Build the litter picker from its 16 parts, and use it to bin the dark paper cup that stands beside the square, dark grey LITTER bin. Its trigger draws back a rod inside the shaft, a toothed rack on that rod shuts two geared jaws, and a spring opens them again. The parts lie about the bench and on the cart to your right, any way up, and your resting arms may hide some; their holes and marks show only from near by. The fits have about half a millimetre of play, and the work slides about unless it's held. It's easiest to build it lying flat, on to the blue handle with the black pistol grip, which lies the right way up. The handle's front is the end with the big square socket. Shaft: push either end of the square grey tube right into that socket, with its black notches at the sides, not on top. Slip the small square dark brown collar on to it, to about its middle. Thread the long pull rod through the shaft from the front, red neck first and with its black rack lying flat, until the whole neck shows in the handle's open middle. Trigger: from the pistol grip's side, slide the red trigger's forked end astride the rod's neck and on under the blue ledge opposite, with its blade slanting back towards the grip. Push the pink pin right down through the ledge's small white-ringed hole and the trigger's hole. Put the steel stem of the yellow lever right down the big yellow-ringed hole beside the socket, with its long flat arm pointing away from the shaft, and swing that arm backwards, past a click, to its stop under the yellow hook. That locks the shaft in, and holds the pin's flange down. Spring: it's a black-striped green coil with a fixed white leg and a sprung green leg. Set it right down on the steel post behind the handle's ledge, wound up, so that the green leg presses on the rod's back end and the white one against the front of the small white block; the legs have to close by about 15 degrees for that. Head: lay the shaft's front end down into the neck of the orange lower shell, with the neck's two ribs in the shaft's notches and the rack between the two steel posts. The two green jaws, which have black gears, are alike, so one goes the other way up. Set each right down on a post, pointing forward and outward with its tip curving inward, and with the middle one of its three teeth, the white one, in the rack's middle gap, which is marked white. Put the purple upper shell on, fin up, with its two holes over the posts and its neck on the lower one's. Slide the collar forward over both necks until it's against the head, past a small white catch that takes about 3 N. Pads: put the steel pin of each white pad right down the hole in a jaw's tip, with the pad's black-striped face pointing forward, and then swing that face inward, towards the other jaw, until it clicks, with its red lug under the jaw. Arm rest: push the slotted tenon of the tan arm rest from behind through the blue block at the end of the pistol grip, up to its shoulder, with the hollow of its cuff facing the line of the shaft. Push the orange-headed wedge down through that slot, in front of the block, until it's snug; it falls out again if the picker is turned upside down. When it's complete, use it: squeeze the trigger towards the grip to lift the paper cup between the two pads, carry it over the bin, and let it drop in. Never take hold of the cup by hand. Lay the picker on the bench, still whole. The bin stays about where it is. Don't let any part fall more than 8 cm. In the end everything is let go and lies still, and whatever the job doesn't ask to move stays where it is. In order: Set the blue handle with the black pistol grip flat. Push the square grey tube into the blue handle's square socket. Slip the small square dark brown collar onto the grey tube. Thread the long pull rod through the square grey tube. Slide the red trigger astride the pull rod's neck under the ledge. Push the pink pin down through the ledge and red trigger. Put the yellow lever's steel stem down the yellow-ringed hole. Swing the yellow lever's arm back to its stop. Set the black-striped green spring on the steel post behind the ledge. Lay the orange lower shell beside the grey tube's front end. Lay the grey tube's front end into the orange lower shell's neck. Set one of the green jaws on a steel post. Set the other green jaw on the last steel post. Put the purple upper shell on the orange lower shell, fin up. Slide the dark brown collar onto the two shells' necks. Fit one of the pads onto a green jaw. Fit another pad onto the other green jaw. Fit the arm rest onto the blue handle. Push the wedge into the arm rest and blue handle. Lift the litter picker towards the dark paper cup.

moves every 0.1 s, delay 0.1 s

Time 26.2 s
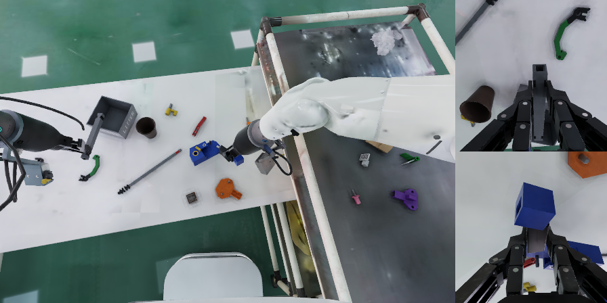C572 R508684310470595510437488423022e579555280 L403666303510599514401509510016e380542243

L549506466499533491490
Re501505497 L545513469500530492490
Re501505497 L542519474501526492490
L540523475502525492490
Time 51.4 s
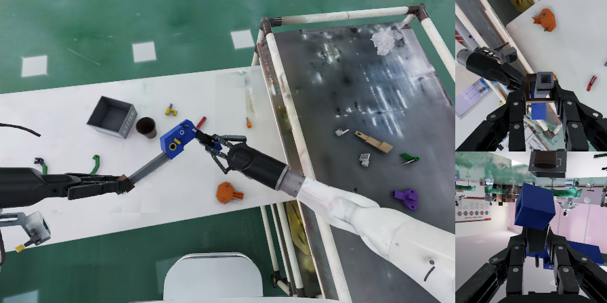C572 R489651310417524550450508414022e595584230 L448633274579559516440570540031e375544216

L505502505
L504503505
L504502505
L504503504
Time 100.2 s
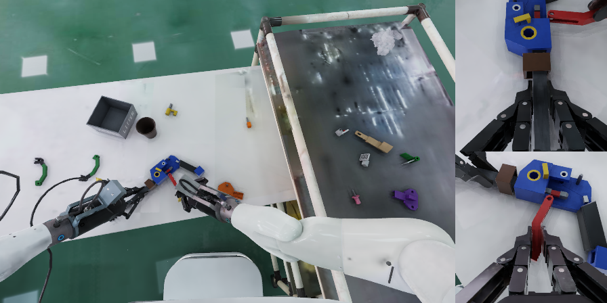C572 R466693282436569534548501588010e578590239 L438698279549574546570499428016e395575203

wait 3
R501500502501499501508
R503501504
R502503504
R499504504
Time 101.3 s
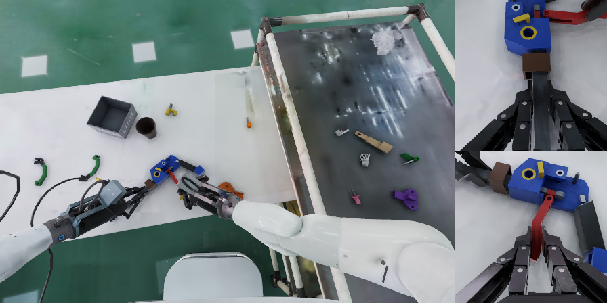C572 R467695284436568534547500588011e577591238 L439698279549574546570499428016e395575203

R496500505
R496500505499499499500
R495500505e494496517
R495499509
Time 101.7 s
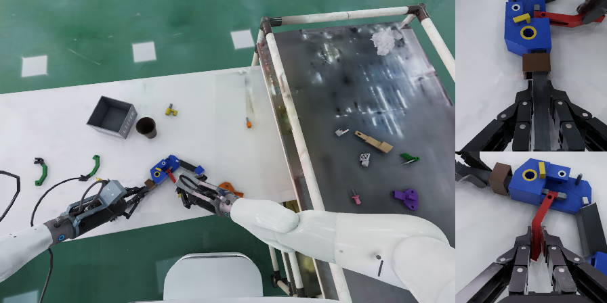C572 R465695285436569533546501589011e576590241 L439698279549574546570499428016e395575203

R495498509500500499500
R495499507
R495498508500500499500
R495499508
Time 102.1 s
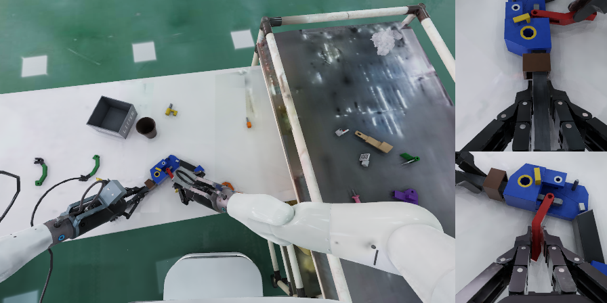C572 R464695287437570532546501589011e574589246 L439698279549574546570499429016e395575203

R495499508500500499500
R496500507
R496500507
R496500507
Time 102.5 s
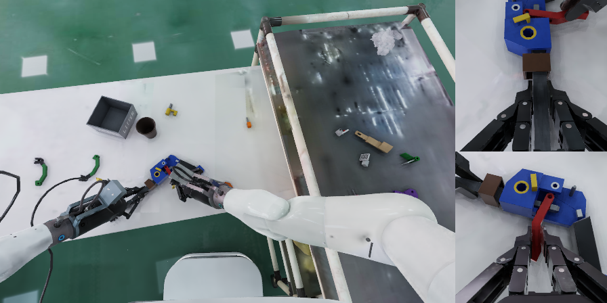C572 R462695289437571532546501589011e571588249 L439698279549574546570499429016e395575203

R496499506
R496499507
R496500508
R497500505
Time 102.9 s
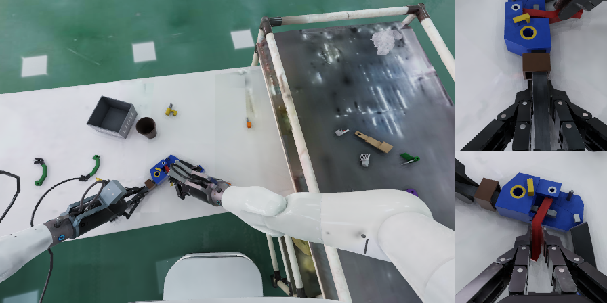C572 R461695291437571532546501589011e570588250 L439698279549574546570499429016e395575203

R499500502
hold
hold
R500500501500500500514
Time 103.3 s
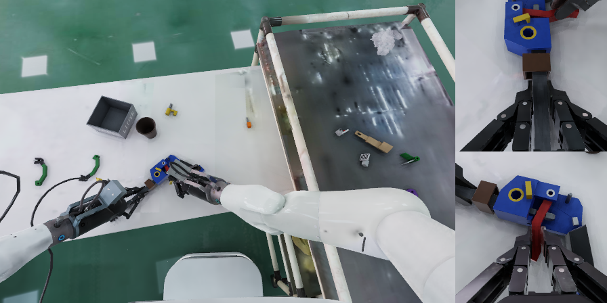C572 R460695292437571532546501589011e569588251 L439698279549574546570499429016e395575203

R500499501500500500507
hold
hold
hold
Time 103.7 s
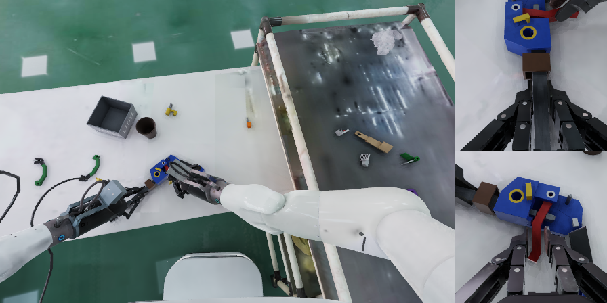C572 R460695292437571532546501589018e569588251 L439698279549574546570499429016e395575203

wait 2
R503497498
R506494497
R512485494500500501500
R518478494500499502500
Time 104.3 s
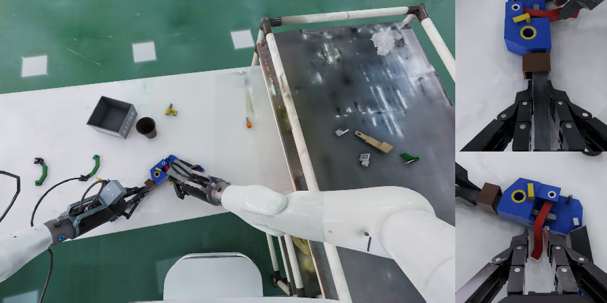C572 R461692291437570532546501589018e572587251 L439698279549574546570499428016e395575203

R518471496501497505500 L500500500500500500514
R518467501501495508500 L500500500500500500512
R519471513506492506500 L500499501500500500509
R523477525512491501500 L500497506
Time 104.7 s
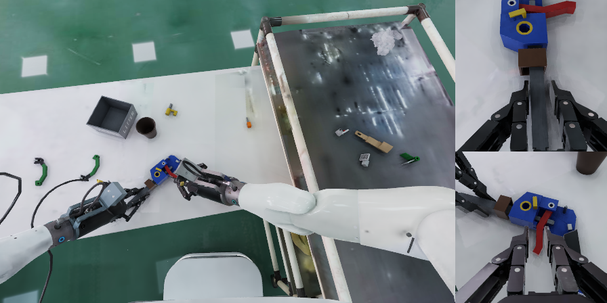C572 R465680289429564529540504591018e584582251 L439699278549575545569498428026e395575203

R528487541520491493500 L497493503
R531492550525491488500 L493490499
R531489557527491486500 L487485493
R531485559527491486500 L484481491
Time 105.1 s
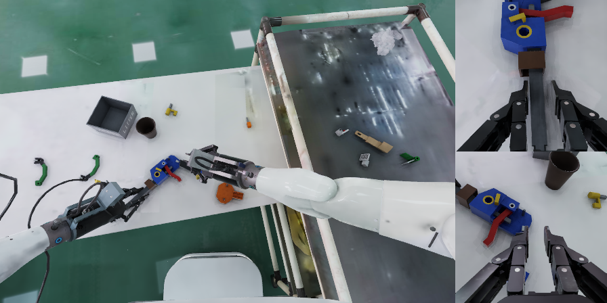C572 R475674305430562537526474593018e590578252 L438696277549574545569498428026e393573202

R529478559528491486500 L486484493
R527475558528491486500 L491488496
R524468556528491486500 L495493500
R523465555527492486500 L497497502
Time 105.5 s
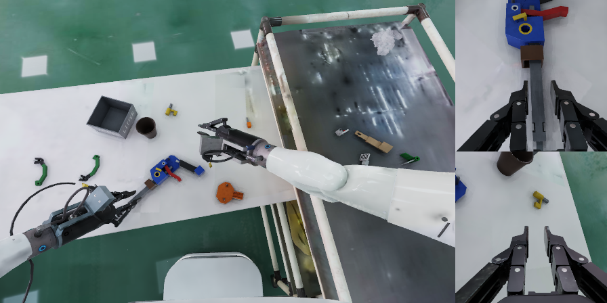C572 R485666328436557551505436577018e593575254 L434691274549575545569498428026e390568198

R519459552527492486500 L498498503
R517455549528491486500 L498498503
R513450544528491487500e506498496 L498499503
R512451539527491487500 L498499503
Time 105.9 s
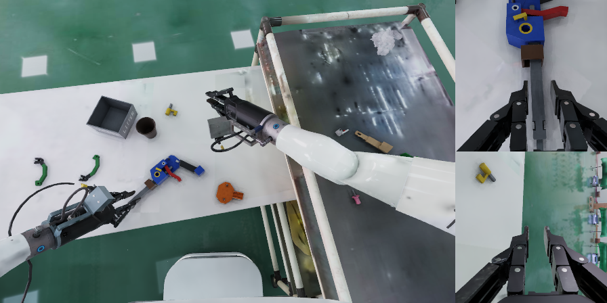C572 R492648349438545564483413546018e595572256 L434691274549575545569498428026e389567198

R507451531527491486500 L499499502
R506449528527491486500
R501443523528491487500
R500437523530490485500
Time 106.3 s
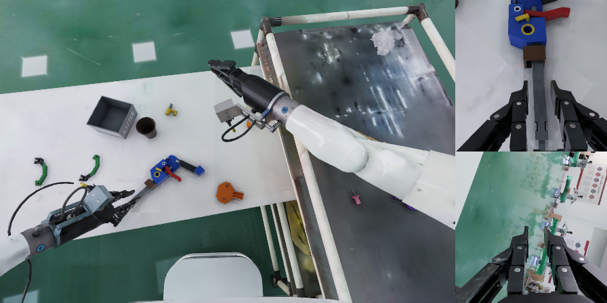C572 R494628361436531571464407507018e597570256 L434691274549574546570499428026e389567198

R496437515530490485500
R495434511531489486500
R490435501532488486500
R488435496533488484500e507482508
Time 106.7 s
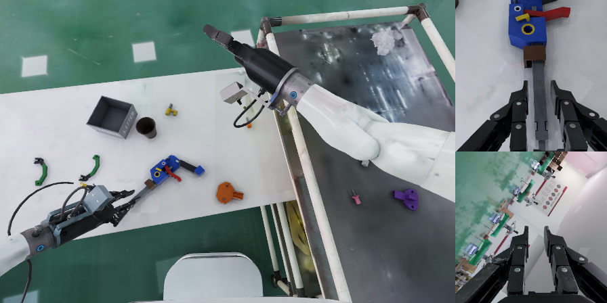C572 R491603366430513570449422463018e600563261 L434691274549574546570499428026e389567198

R484438486533488485500
R483442479534487484500
R482450469534486484500
R483455464534485484500
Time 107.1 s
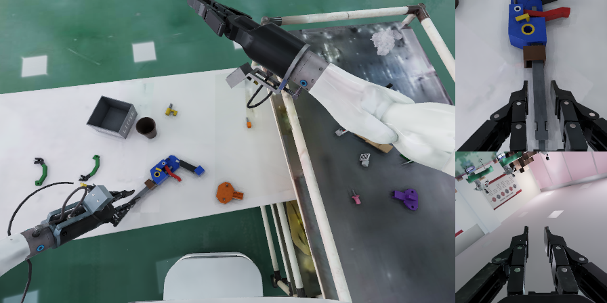C572 R484580358419498558447461425018e603555264 L434691274549574546570499428026e389567198

R484467457533485484500
R485474454533485484500
R488487449531484484500
R491494447530483484500
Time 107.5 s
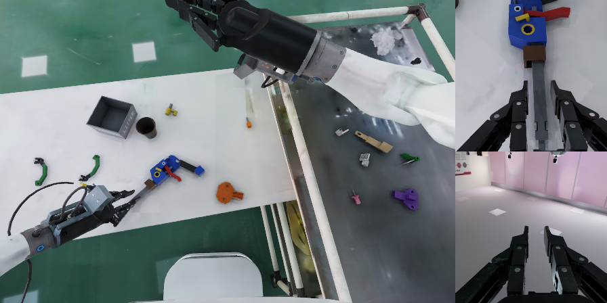C572 R477567340407495537463511408018e605547266 L434691274549574546570499428026e389567198

R498506446529483484500
R502513445529482484500
R509524447527482483500
R513528450525482483500
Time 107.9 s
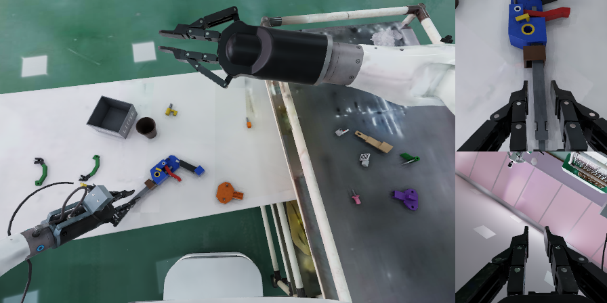C572 R476571317401507512494554416018e608539267 L434691274549574546570499428026e389567198

R521534456523483484500
R525536459522484485500e507487495
R532540464519484484500
R536540466518484484500
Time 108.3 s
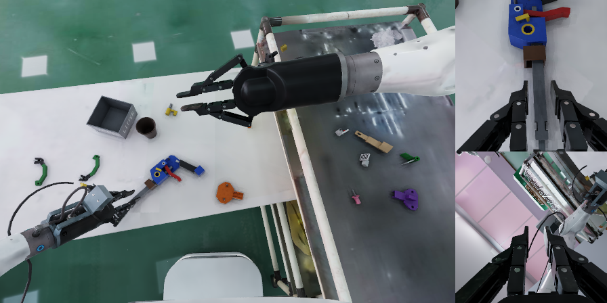C572 R484585298404528493526575439018e610532266 L434691274549574546570499428026e389567198

R541541473517485485500
R544541475515485485500
R548540480513486485500
R549537483513486485500
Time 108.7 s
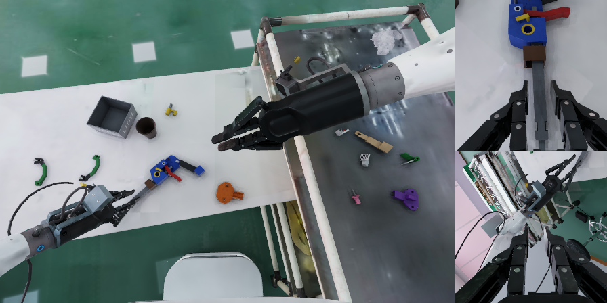C572 R501602286415550481553577466018e612526265 L434691274549574546570499428026e389567198

R553535487511487486500
R554532489510487486500
R558531492509488485500
R559528493509488486500e506494492
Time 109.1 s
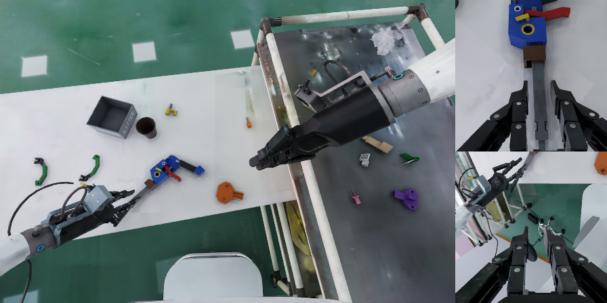C572 R522616281432569476573568489018e613522264 L434691274549574546570499428026e389567198

R561525495508489486500e506495491
R563523496507490486500
R564519497506490486500
R564516498505490486500
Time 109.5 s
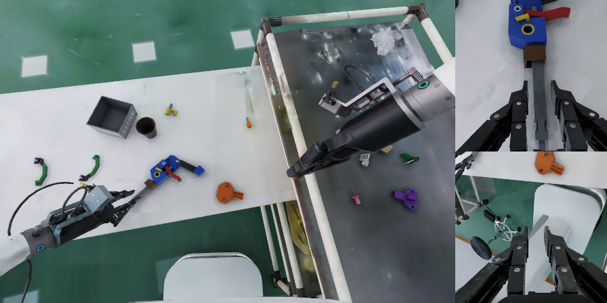C572 R547627279451583475585552508018e615519261 L434691274549574546570499428026e389567198

R565512500505491486500
R566509501505491486500
R566508501504492485500
R565507500503493485500
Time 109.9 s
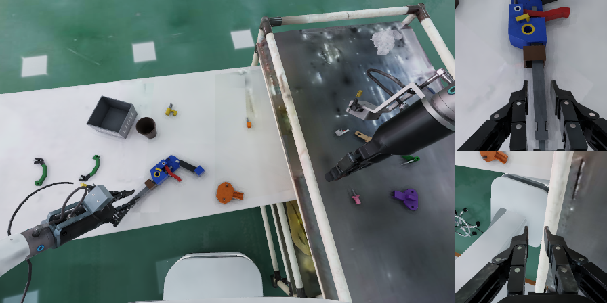C572 R573632278472593475591533523018e616515260 L434691274549574546570499428026e389567198

R556516500500494483518
R548526500499496482518
R534540500498495482519
R527550498497496482509
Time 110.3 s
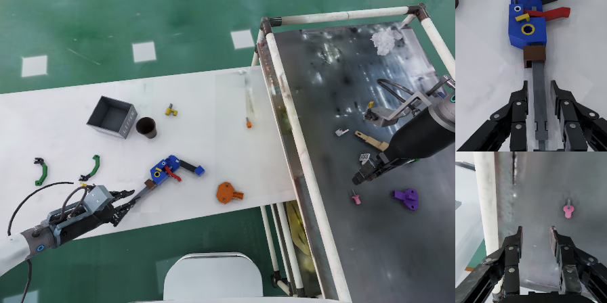C572 R595640279497597475595510528035e613515263 L434691274549574546570499428026e389567198

R521552497498495484505
R519550497499494486500
R513536498500495491500
R507525499500496495500
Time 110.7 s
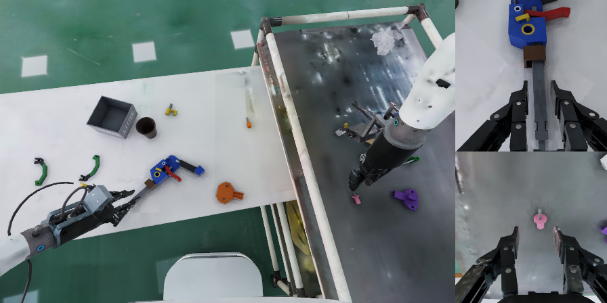C572 R605659278519595474594490532041e605523273 L434691274549574546570499428026e389567198

R503512500
R500505499
hold
hold
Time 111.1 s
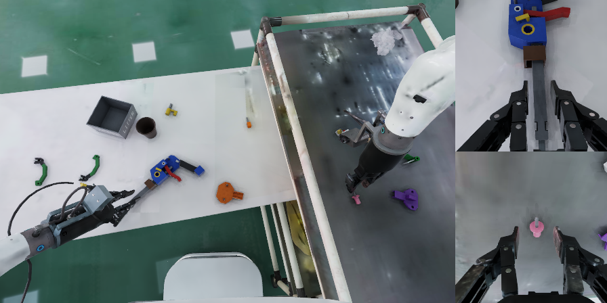C572 R606663278522594475593487534041e602526275 L434691274549574546570499428026e389567198

hold
R502506499500497501485
R504511497500495501485
R505513495500497500490
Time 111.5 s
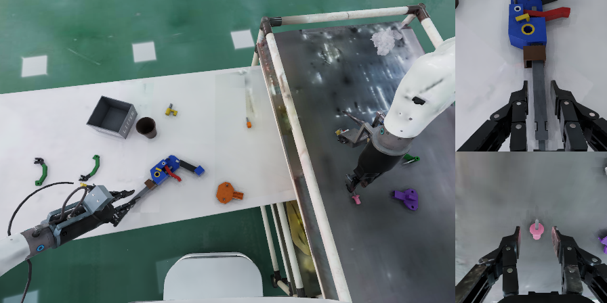C572 R607664278523594475592488537033e602527275 L434691274549574546570499428026e389567198

R504512495
R503511496
R503509497500499500500
R502506498
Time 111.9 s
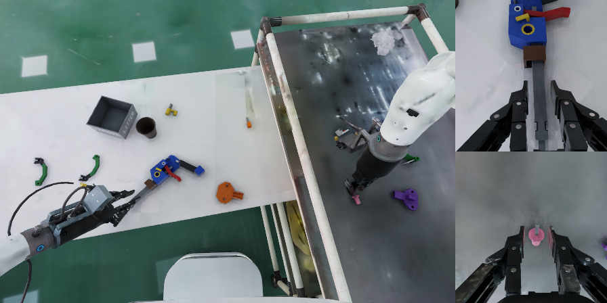C572 R608668276523594476592487538028e603530274 L434691274549574546570499428026e389567198

R502505498
R502506498
R503507498
R503506499
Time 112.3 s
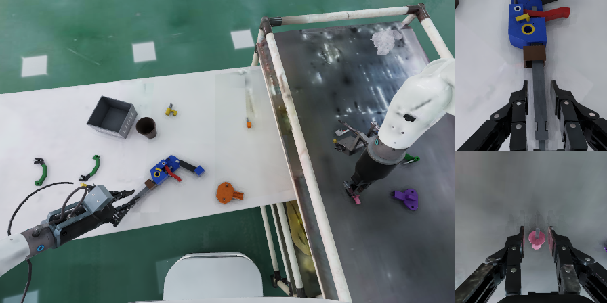C572 R608671275523594476591487539028e602531274 L434691274549574546570499428026e389567198

R502503499499500500472
R500501500500500500472
R499500500500500500483
hold
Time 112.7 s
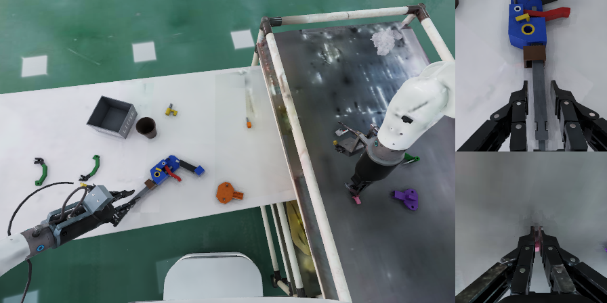C572 R609672275523594475591487539004e602532274 L434691274549574546570499428026e389567198

hold
hold
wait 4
R495496501500501501496 L504497501497497496500
R490491502500503501496 L508494502494494492500
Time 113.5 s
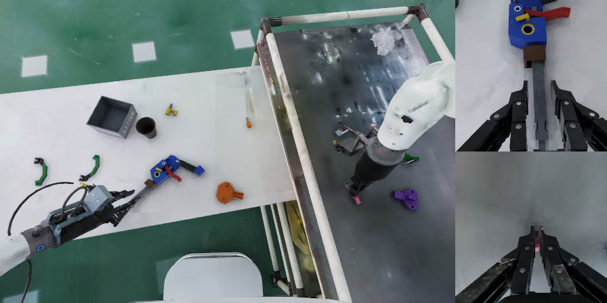C572 R609672275523594475591488539004e602532274 L434690274549574546570497429026e389567199

R480480506499506503496 L516487505489489485500
R472472508499508504496 L523482506484485478500
R465466512499510505496 L528478508481483475505
R463463511498511505496 L529477508479482474505
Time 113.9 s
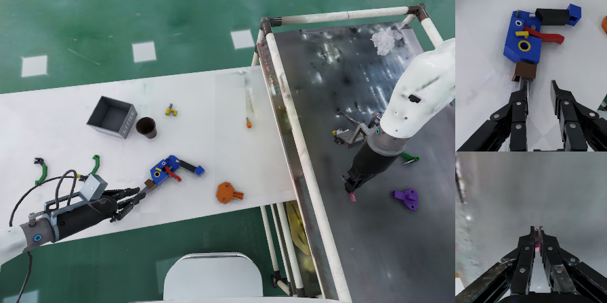C572 R602666276518595473594492532004e602528275 L439686276557570543577472443026e388567203

R462462512499511505496 L532476508478483475512
R461462511499511506496 L532477509478483475510
R457467512498513507496 L533476509478483475507
R453473514498515507496 L533477508477483476500
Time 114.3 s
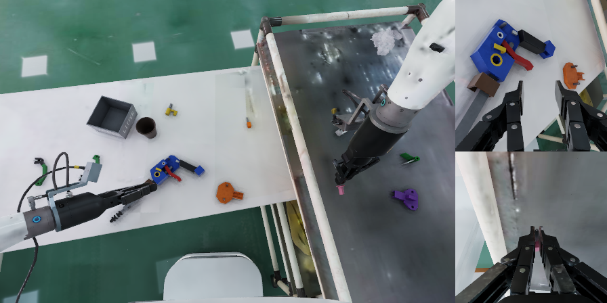C572 R584649280503595468599501514004e599521277 L452676280571558539568428485038e390570213

R445483515497516509496 L533476509478483477500
R439491515497517511496 L532476509478482477500
R437500514496517511496 L533477508478482476500
R437504512496517511496 L534476507479481476500
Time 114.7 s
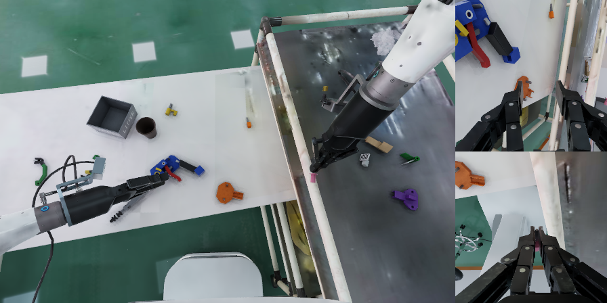C572 R562643287483593466598515490004e595522280 L463666285578546542538411527039e393574215

R436507512495518512496 L533476507479480475500
R436508513495518513496 L530477508480480475500
R436509513495518513496 L530477510480480475500
R435509512496517513496 L531476510480479474500
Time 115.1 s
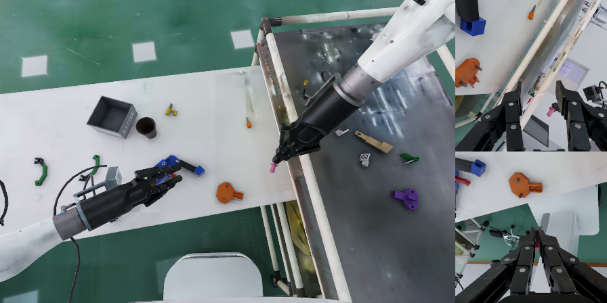C572 R536645293459585469589530465004e590532283 L476657288578532553494419558039e397577208

R436509513496517514496 L528478509481480475500
R437509514495518514496 L526480508482481475500
R441510512495517513496 L519485507487487482500
R444509510495515513496 L514490504492491488500
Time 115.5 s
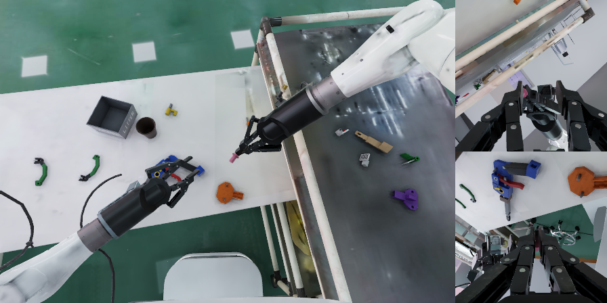C572 R510648300436574477570543443004e587543281 L486648291572521566453445569039e402579198

R460506507496511509496 L505496503497496495500
R474505503498507506496 L504499500
R487502501499504503496
R497502500
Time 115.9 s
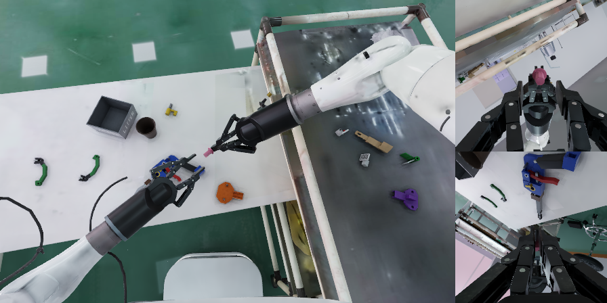C572 R496649302425565484556548433004e585552279 L488647292569519569445452568039e404580196

hold
hold
hold
hold
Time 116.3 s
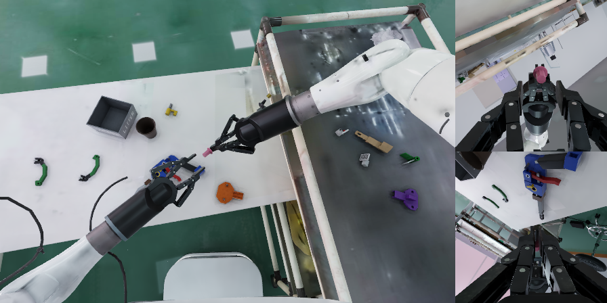C572 R495650302425564485555548432004e586552278 L488647292569519569445452568039e404581196

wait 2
L502500503500500499491
L503500506500500499491
L506500510500500500487
L508502511500500500491
L507501508500500500494
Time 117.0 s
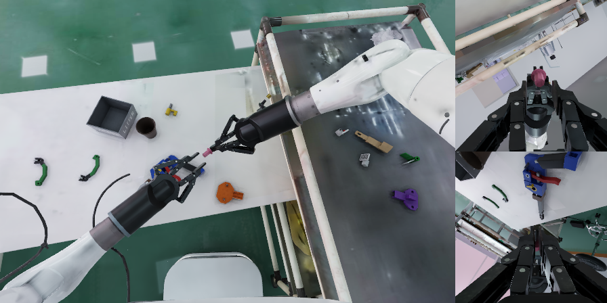C572 R495650302425564484555548432004e586552278 L490647295569519569445452568028e405582197

L505502505
L505502505
L506501506
L506501505
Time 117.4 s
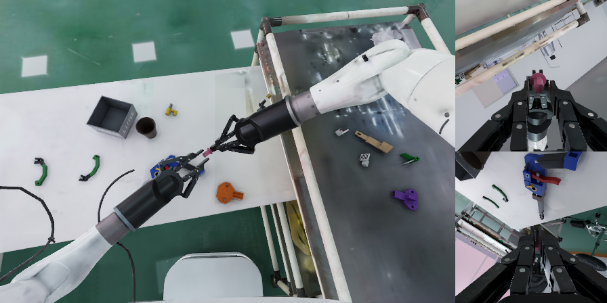C572 R495650302425564484555548432004e586552278 L492647298569519569445452568024e406583199

L506502505
L506502505
L503502503
L501502501500500500475
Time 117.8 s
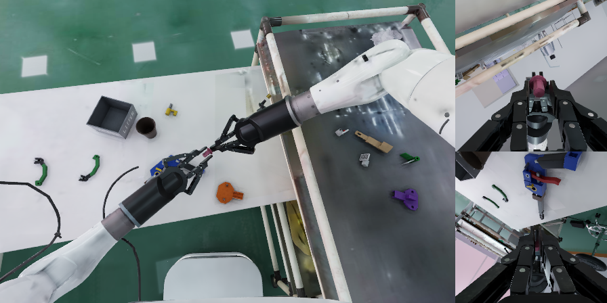C572 R495650302425564484555548432004e586552278 L494648300569519569445452568024e408584200

L500501500500500500475
L501500500500500500485
L500500500500500500488
L500500500500500500488
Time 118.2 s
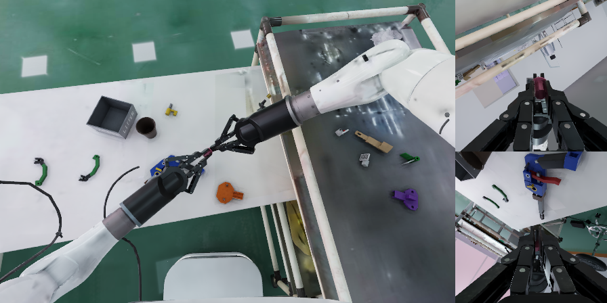C572 R495650302425564485555548432004e586552278 L495648300570519569445452568012e408584200

L500500500500500500488
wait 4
R500500499500499500514
R500500499500499500508
R499500500500500500506
hold
hold
